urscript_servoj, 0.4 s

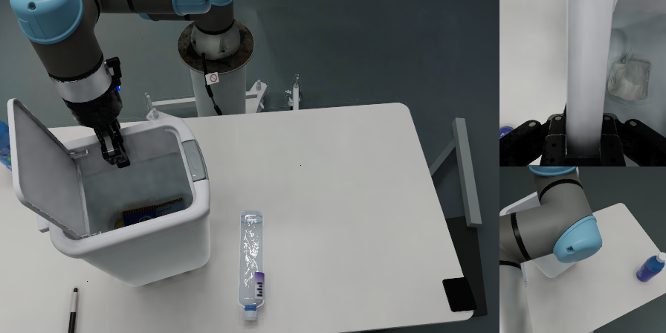R joints 111 -99 -81 -82 93 -110, 596 105 331, 11 11 -99, 74 65 15, 26. Camera 849 441 979, -43 -16 -89, -37 93 1
servoj([1.9414, -1.7299, -1.4188, -1.4262, 1.6314, -1.9150])
rq_move(180)

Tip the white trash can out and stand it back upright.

servoj([1.9399, -1.7346, -1.2583, -1.5723, 1.6327, -1.9159])
rq_move(255)
